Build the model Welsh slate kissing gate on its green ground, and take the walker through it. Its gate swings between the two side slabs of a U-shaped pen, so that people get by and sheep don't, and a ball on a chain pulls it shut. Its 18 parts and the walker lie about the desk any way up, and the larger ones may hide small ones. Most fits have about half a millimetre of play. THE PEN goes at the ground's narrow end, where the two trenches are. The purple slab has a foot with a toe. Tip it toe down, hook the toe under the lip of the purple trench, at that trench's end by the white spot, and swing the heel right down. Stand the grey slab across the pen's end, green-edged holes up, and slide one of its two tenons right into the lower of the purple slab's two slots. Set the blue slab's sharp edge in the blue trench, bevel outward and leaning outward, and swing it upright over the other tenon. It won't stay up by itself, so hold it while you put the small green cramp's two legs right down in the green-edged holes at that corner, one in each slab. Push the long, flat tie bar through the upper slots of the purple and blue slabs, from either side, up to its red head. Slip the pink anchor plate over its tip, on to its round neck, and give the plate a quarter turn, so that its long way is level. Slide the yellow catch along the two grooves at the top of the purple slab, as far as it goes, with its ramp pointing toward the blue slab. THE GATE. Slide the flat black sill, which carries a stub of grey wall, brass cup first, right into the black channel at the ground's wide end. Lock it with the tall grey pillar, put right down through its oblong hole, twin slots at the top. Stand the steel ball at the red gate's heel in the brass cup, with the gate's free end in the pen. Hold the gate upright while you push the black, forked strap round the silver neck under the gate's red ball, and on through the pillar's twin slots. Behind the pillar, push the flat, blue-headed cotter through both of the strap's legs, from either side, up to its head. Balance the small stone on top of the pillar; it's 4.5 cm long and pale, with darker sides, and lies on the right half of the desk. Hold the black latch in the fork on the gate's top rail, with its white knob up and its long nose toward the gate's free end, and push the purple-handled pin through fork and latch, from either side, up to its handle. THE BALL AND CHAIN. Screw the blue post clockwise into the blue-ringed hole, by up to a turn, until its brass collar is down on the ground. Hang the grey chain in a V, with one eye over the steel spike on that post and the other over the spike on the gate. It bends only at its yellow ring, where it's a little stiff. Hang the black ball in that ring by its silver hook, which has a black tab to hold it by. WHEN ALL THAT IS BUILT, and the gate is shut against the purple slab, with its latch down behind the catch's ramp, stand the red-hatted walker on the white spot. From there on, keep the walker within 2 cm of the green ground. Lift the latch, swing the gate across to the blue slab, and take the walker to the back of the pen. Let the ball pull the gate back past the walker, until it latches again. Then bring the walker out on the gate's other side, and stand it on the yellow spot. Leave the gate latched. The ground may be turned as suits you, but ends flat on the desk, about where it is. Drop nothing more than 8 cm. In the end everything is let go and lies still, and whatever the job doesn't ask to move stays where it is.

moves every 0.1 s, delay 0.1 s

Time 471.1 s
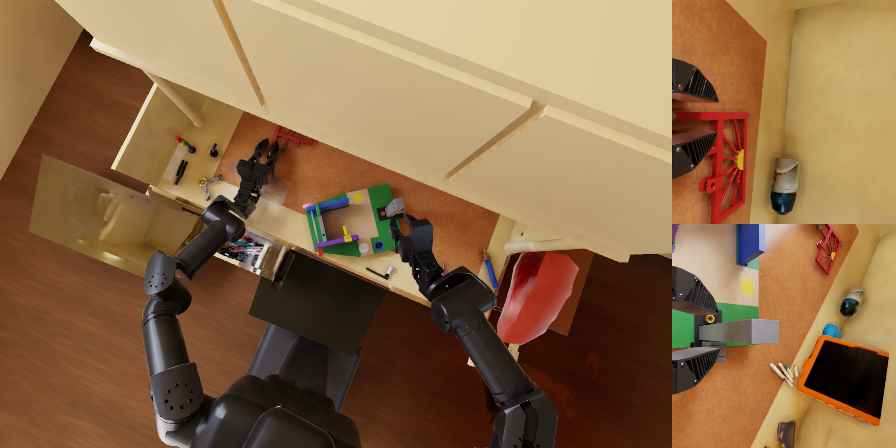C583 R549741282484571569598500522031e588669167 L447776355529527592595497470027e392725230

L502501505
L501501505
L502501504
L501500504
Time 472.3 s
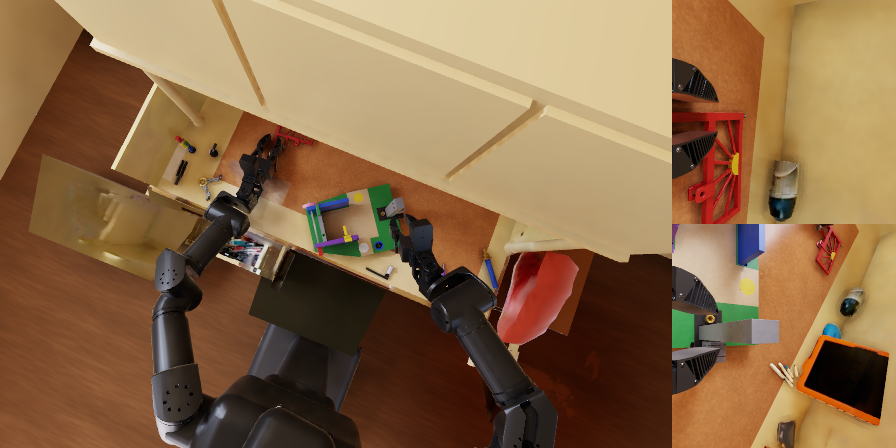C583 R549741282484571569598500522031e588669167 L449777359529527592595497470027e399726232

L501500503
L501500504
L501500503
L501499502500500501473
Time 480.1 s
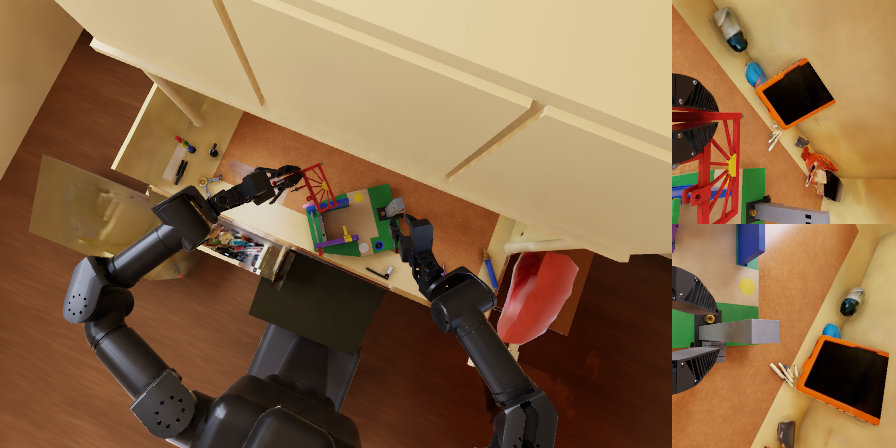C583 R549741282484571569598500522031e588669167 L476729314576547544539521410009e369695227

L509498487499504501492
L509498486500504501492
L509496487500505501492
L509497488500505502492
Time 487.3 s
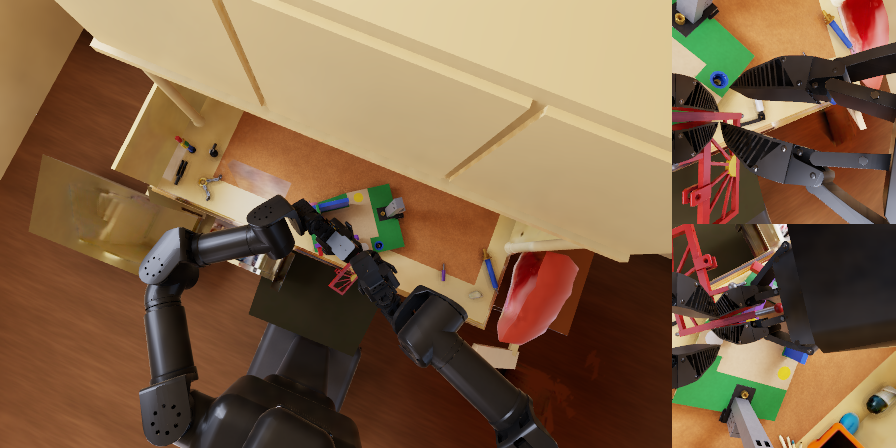C583 R520731253480585548582489555025e582652166 L518743257553578466435513425009e405699245

R491499492
R491500491499497499500
R490501490499496498500
R488501489498496498500
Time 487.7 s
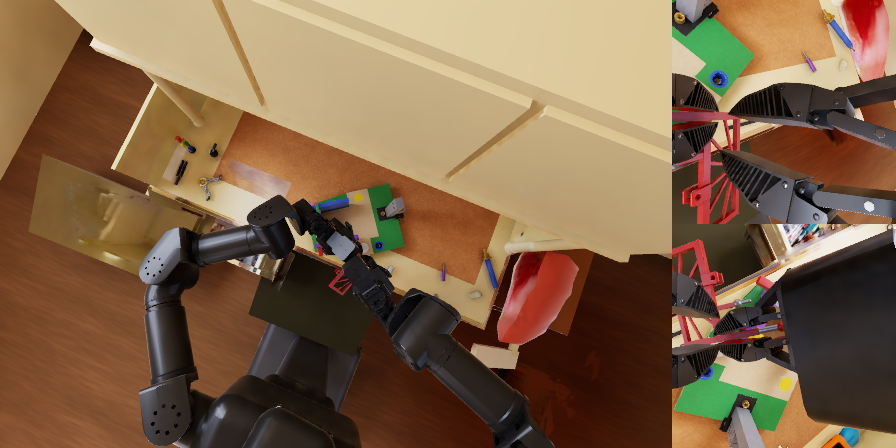C583 R517731250479586546580488559025e581651167 L518744256553578466434512426009e405699245

R488501489498496498500
R488501489498496497500
R489501489498496497500
R489501490499496498500
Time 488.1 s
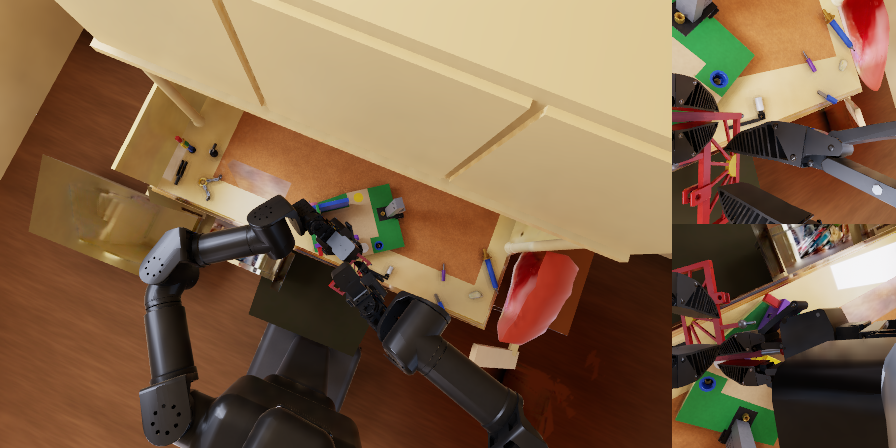C583 R513731245480588542576487563025e579649168 L518744256553578466434512426009e405699245

R492501493499497499500
R493503494498497499500
R493505495498496498500
R493505496499496498500
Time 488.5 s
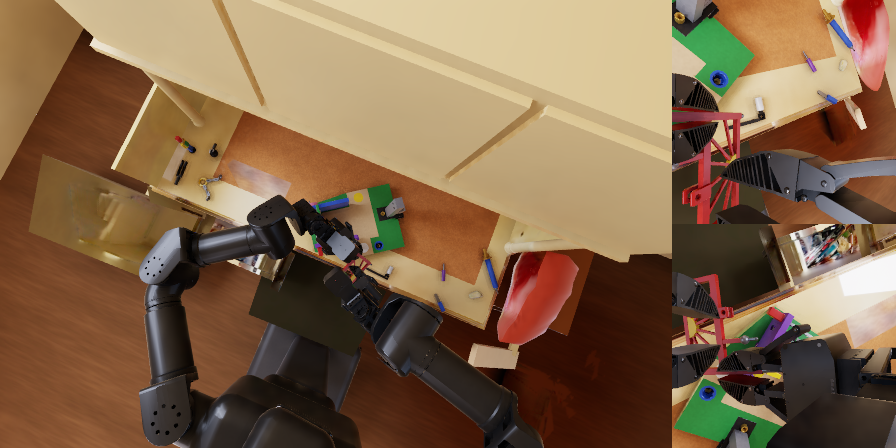C583 R510732242480590539573487567025e577648170 L518744256553578466434512426009e405699245

R494505496499497498500
R495506495498497498500
R495506495498497499500
R495505497499498499500
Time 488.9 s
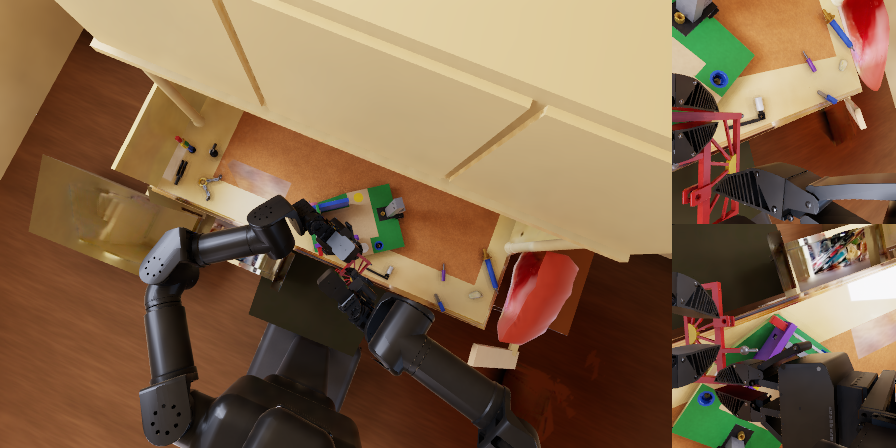C583 R508734241480591537570486570025e575647172 L518744256553578466434512426009e405699245

R495504497499498499500
R496504497
R497504498499498499500
R498505499
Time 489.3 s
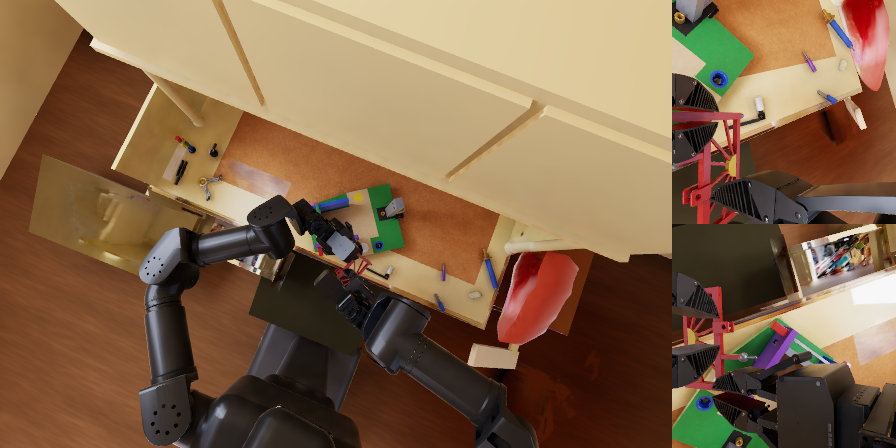C583 R506735240481591536568486572025e574647173 L518744256553578466434512426009e405699245

R498505500
R498504500
R498504500
R499504500
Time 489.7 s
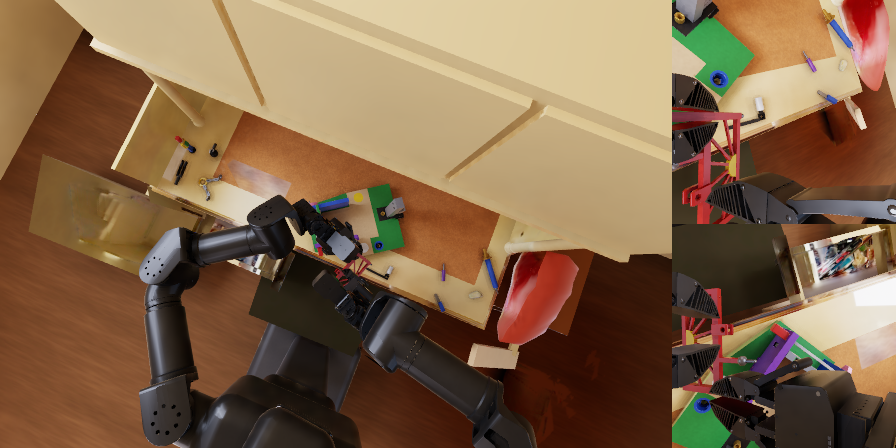C583 R506736240481592535567486573025e574648174 L518744256553578466434512426009e405699245

R499505500
R499504500499499499500
R498504500
R499504500
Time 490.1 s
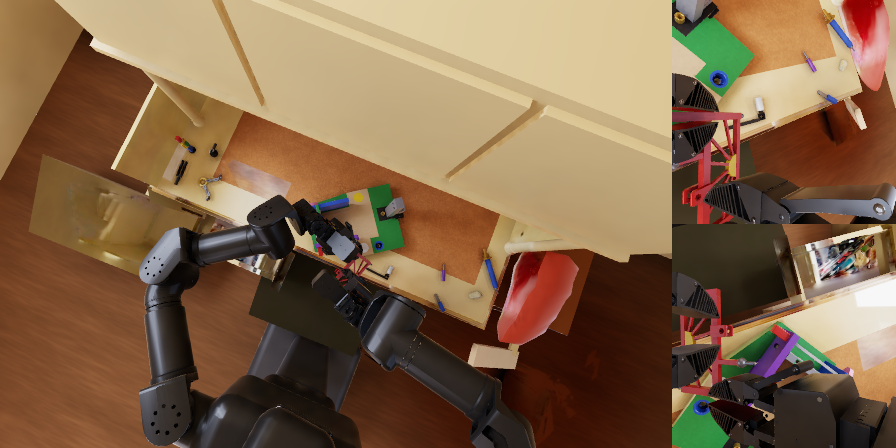C583 R505738240481592534567486573025e573648174 L518744256553578466434512426009e405699245

R499504500
R499504500
R499504500
R499504500
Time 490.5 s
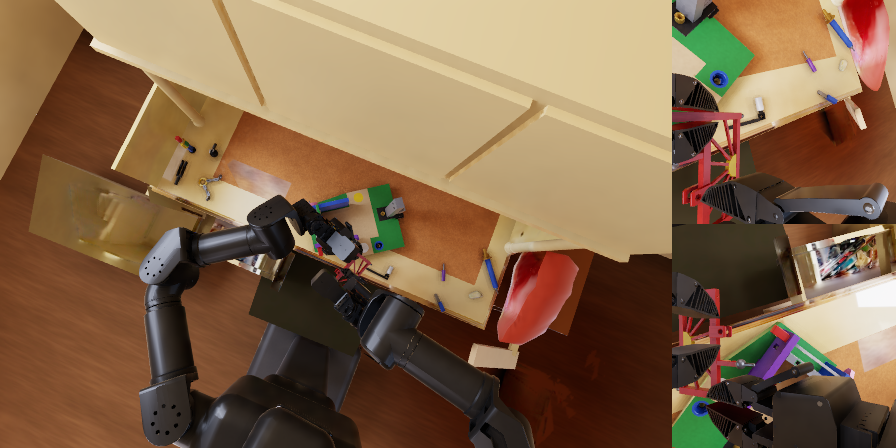C583 R505739240481592534567486573025e573648175 L518744256553578466434512426009e405699245

R499503500
R499502500
R499502500
R499502500
hold
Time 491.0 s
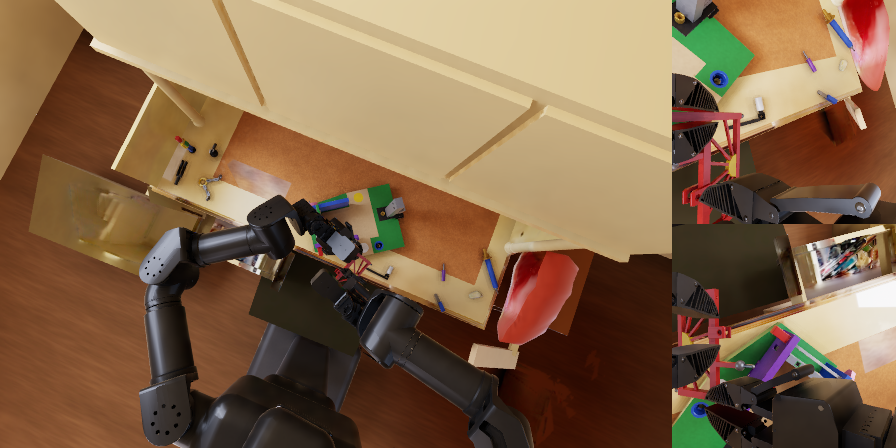C583 R505739240481592534567486573025e573649176 L518744256553578466434512426009e405699245

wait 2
R499504502500499500500
R498508503
R498509503
R498508503500500499500
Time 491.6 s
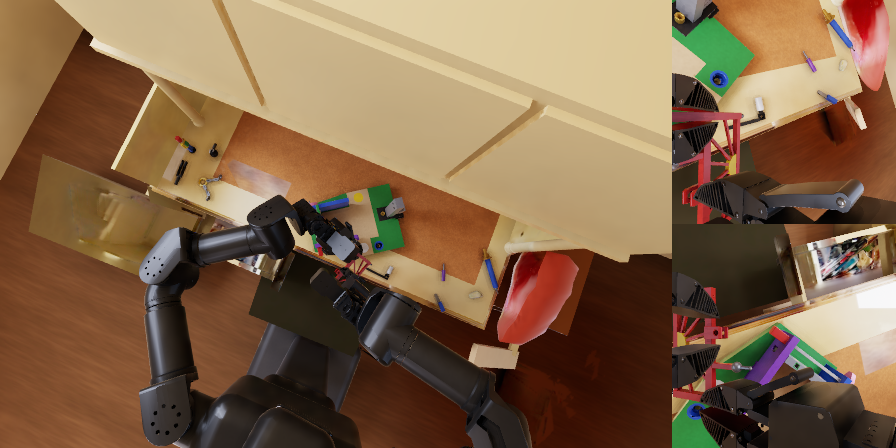C583 R504742241481592534566486574025e572650177 L518744256553578466434512426009e405699245

R498507503
R498507502
R500504502
R500503501
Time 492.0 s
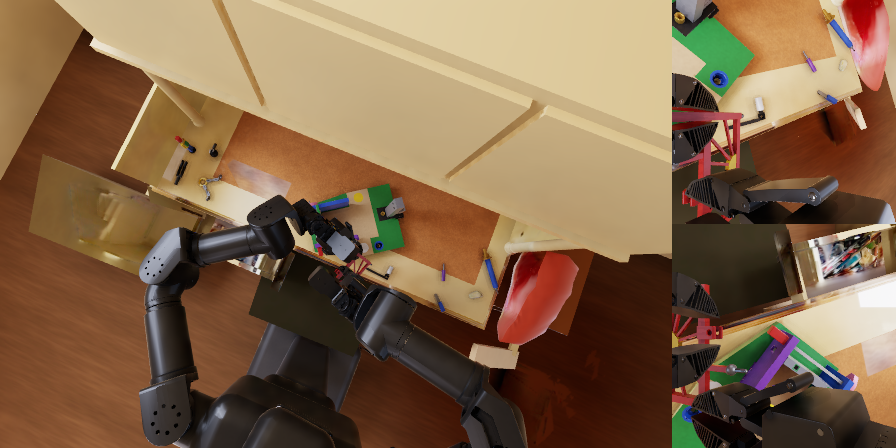C583 R504744242482592534566486574025e571651179 L518744256553578466434512426009e405699245

R499504502
R499505502
R499504502
R500504502
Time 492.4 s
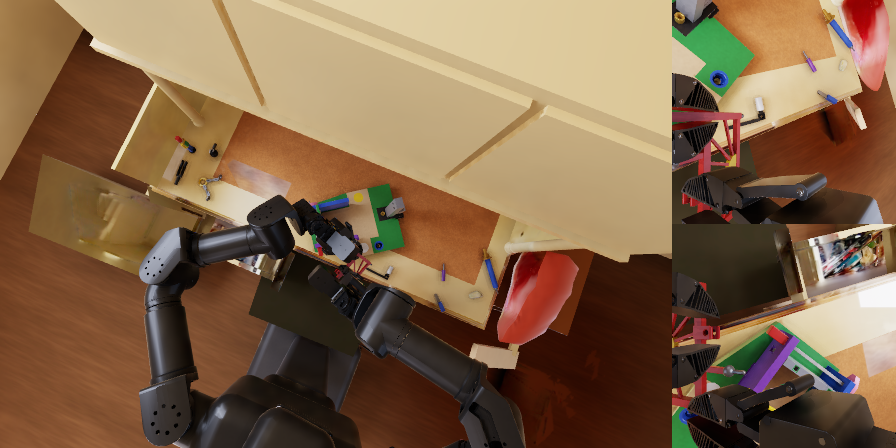C583 R503746243482592534566486574025e571652180 L518744256553578466434512426009e405699245

R500503502
R499503501
R499503501
R500503501501500500500
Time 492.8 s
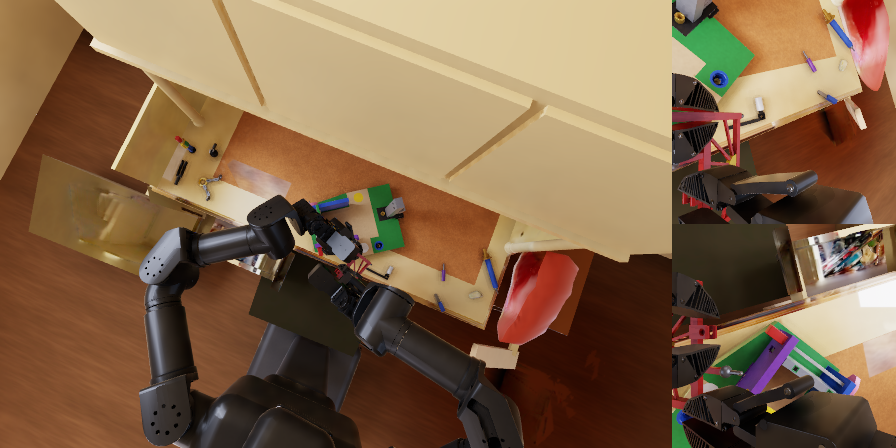C583 R503747243482592534566486574025e571653180 L518744256553578466434512426009e405699245

hold
R499502499
R500502500
R500503500
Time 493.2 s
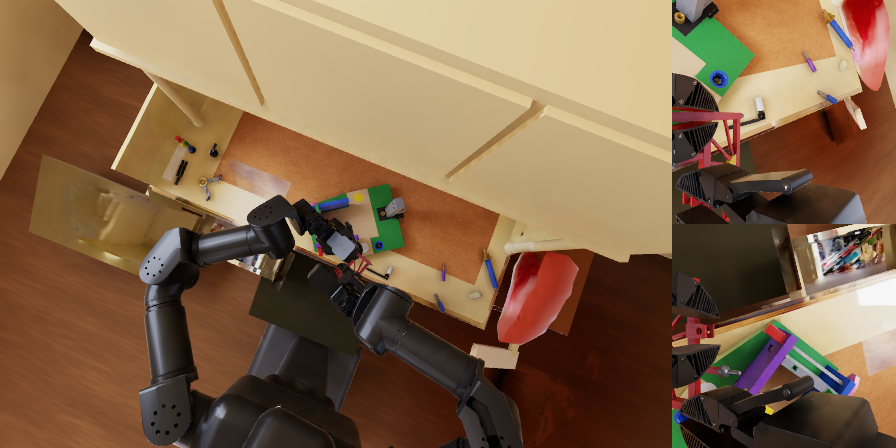C583 R503748244482592535566485574025e571653181 L518744256553578466434512426009e405699245

R500503500
R500504500
R500504500
R500504500
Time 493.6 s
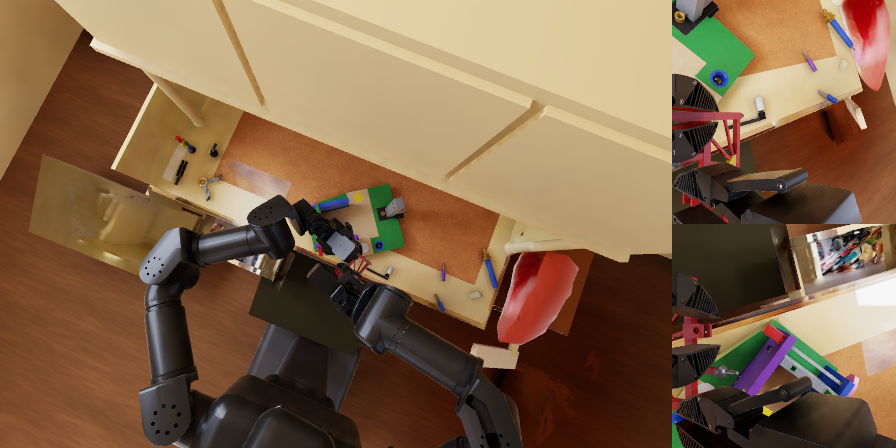C583 R502749244482592535566485574025e571654181 L517744256553578466434512426009e406700245

R500504500
R501503500
R501502499499500499475
R502502499499500499475
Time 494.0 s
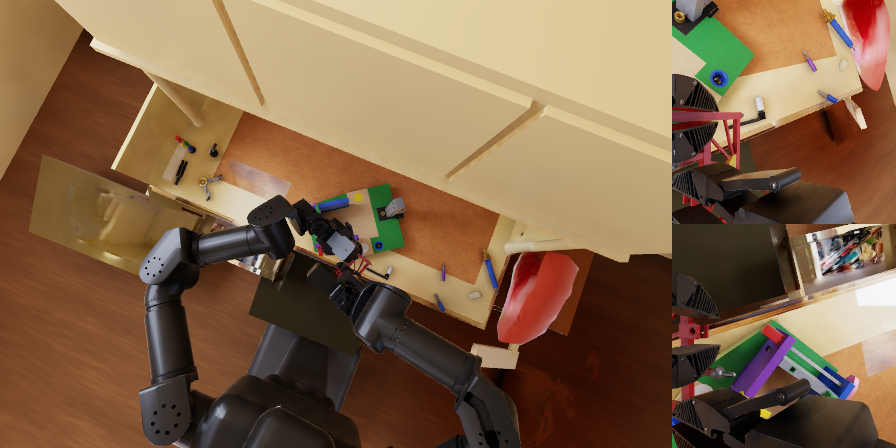C583 R502749245482592535566485574021e570654181 L518744256553578466434512426009e406700245

R502501499499500500484
R502501499500500500486
R502501499500500500486
R501501499500500499486
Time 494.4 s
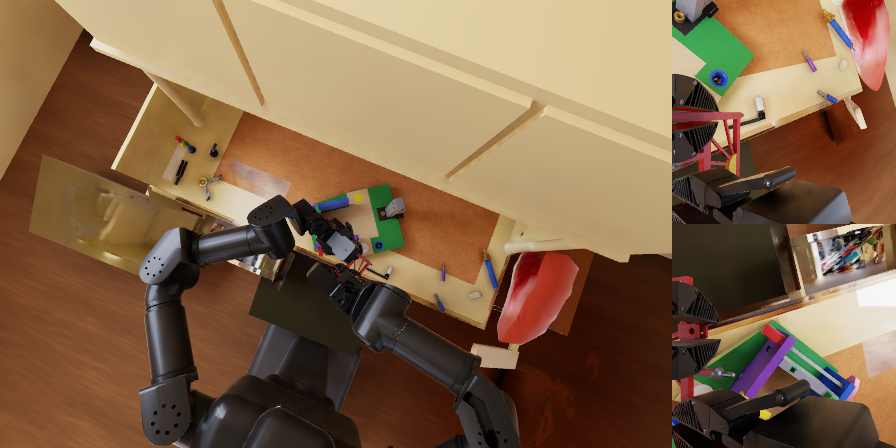C583 R502749245482592535566485574014e570654182 L518744256553578466434512426009e406700245

hold
hold
hold
hold
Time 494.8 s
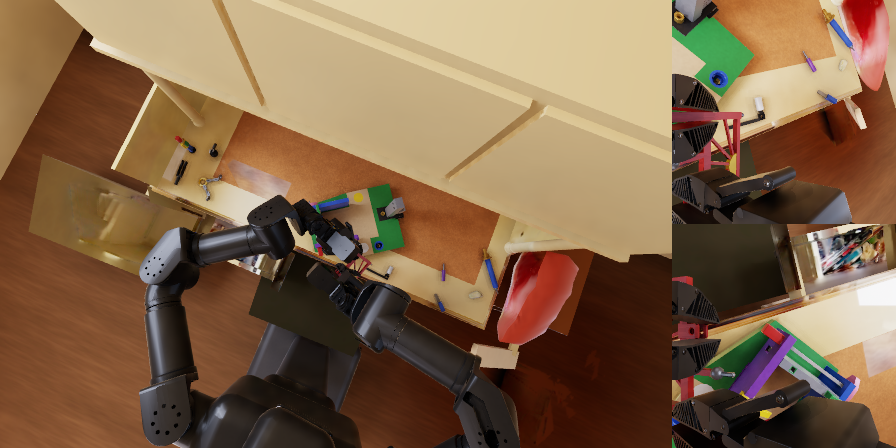C583 R502749245482592535566484574014e570654182 L518744256553578466434512426009e406700245

L500500500500500500514
L500500500500500500508
L500500500500500500505
R496497502
R497497502
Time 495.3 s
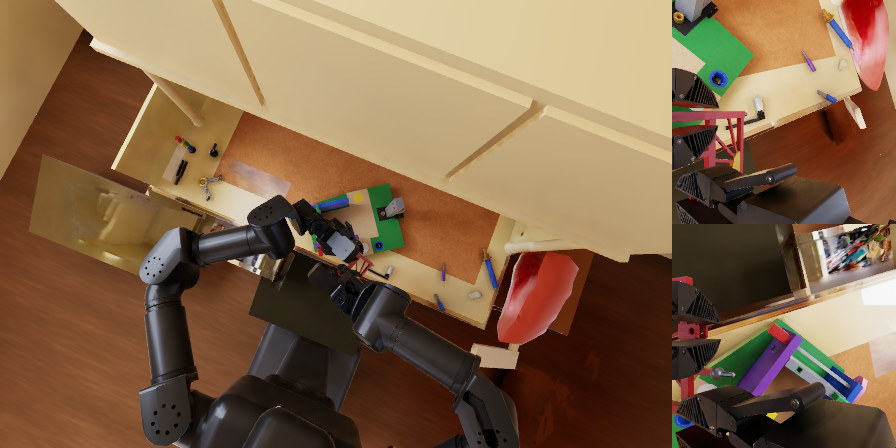C583 R503750244483592535565484574014e570654182 L518744256553578466434512426016e406700245

R498498501
L497496502
L493491504
L492488505
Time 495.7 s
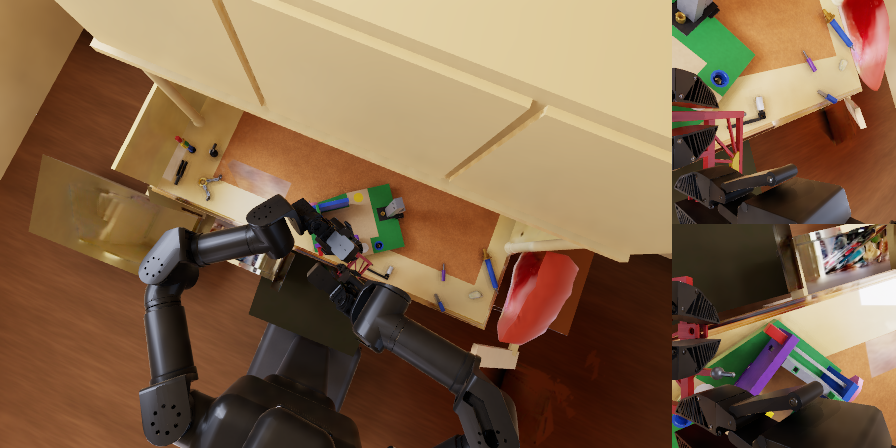C583 R503750244483592535565484574014e570654182 L517743257553578466434512426016e405699245

L496491503
L496491503
L494490504
L493488506
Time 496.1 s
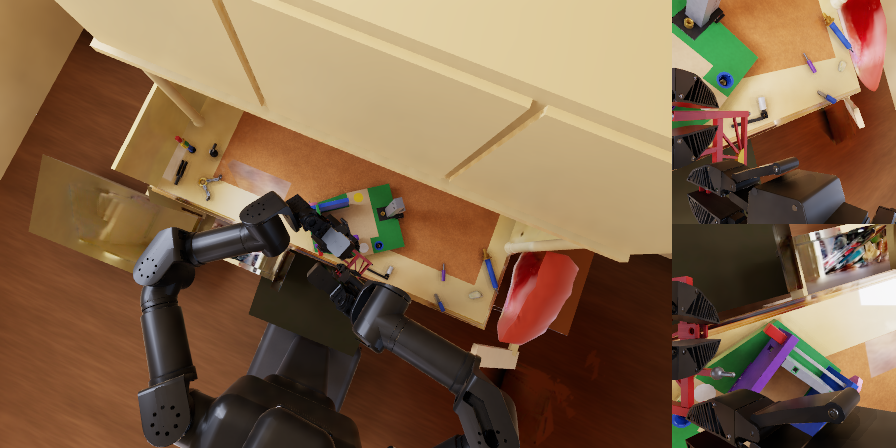C583 R503750244483592535565484574014e570654182 L514739258553578466434512426016e403697245

L493488505
L493487505
L493487505
L496492503
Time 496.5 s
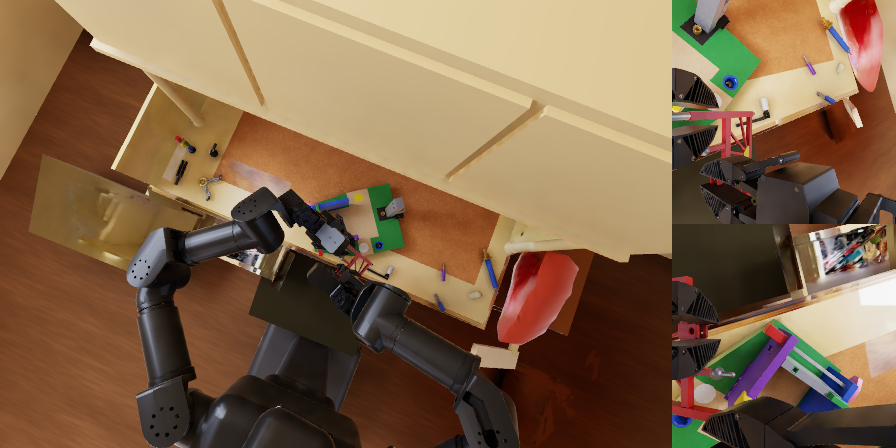C583 R503750244483592535565484574014e570654182 L511734260553578466434512426016e401695245

L496493504
L494491504
L493487506
L495490504
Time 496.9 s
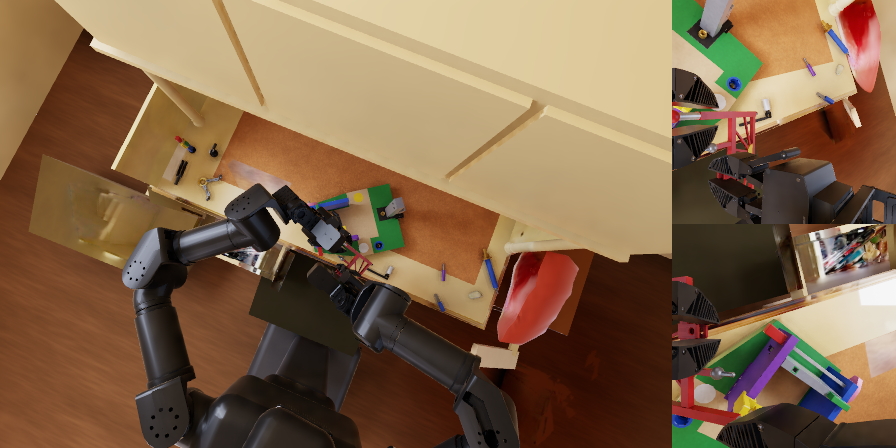C583 R503750244483592535565484574014e570654182 L509731262553578466434512426016e400694245

L498496502
hold
hold
hold
L495498502500496500512
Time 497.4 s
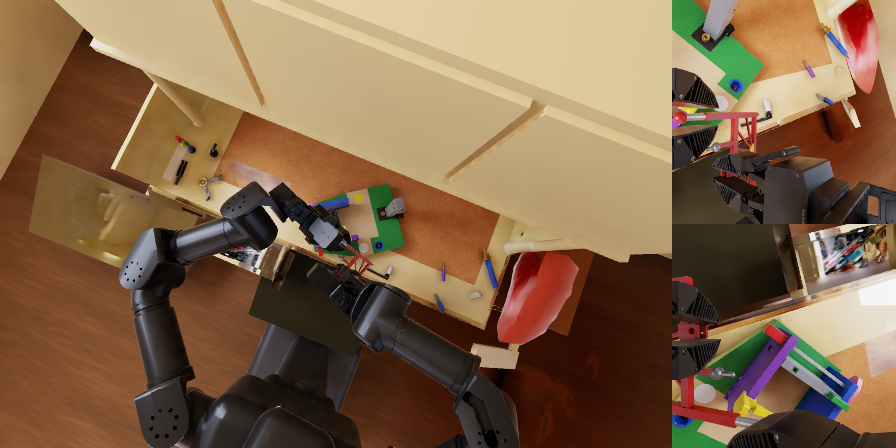C583 R503750244483592535565484574014e570654182 L508729263553578466434512426016e399693245

L490496504500492500512
L487497504500491499509
L487499503500491499500
L486502503499490499500
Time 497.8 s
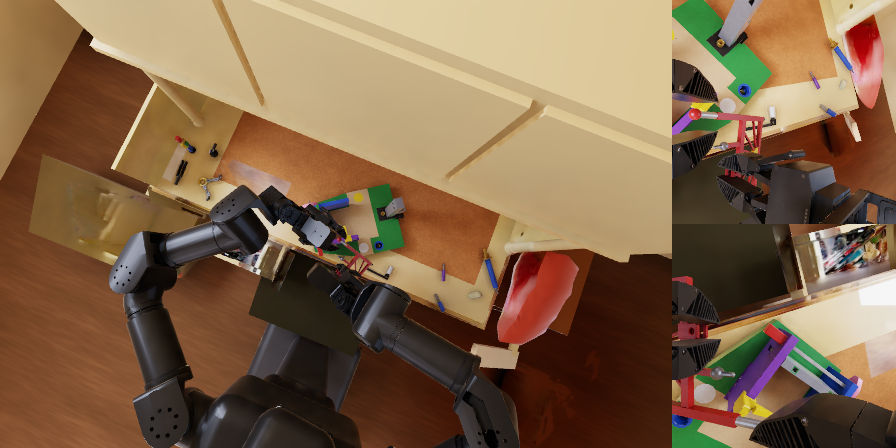C583 R503750244483592535565484574014e570654182 L504728265557577472443513419027e394692243

L489501502499492499500
L488502503499493500500
L488502503500493500500
L487503504500493499500
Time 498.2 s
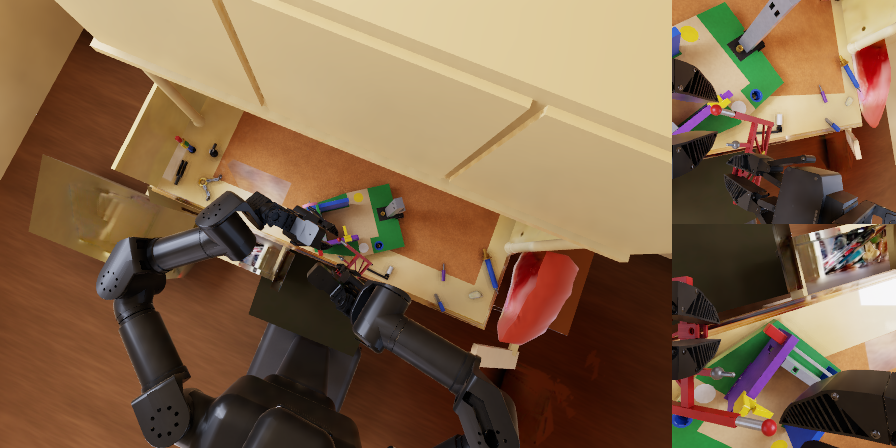C583 R503750244483592535565484574014e570654182 L499728266561576479454513412027e387693240

L487502503499493499500
L486503504499493500500
L490502503500495500500
L490503502500496500500e491506494
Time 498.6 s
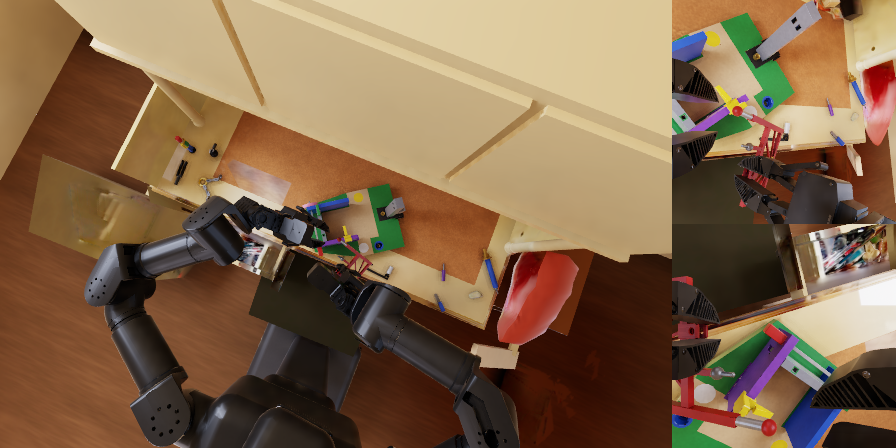C583 R503750244483592535565484574014e570654182 L493729268564576485463513408027e381693237

L488503503500495500500e490506493
L486503504499495499500
L486503504499495499500
L486504504500495500500
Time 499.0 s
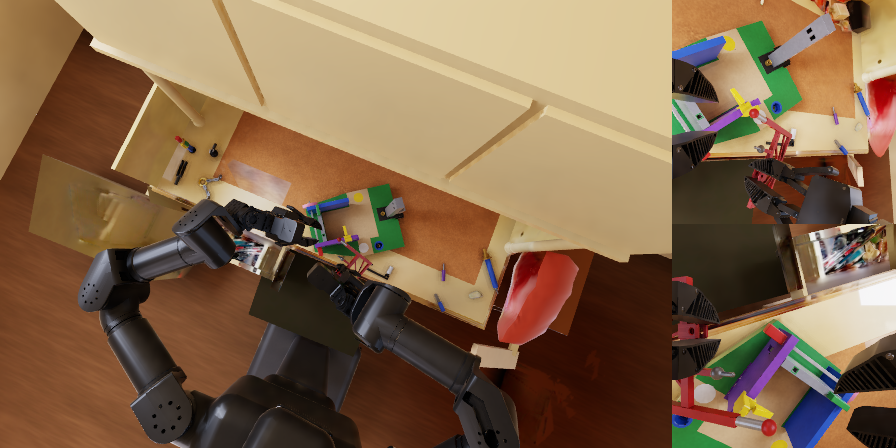C583 R503750244483592535565484574014e570654182 L488730270565575489470512405027e377694234

L487504503500495500500
L487503503499495500500
L490503502499496500500
L490503503500496500500
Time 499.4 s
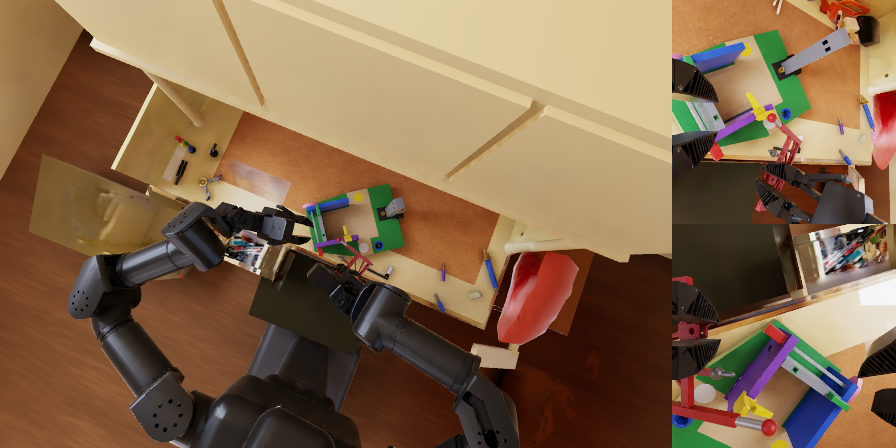C583 R503750244483592535565484574014e570654182 L483731272566575493477512404027e373693231

L488503503500496500500
L486503504500496500500
L486504504500496500500
L487504504500496499500
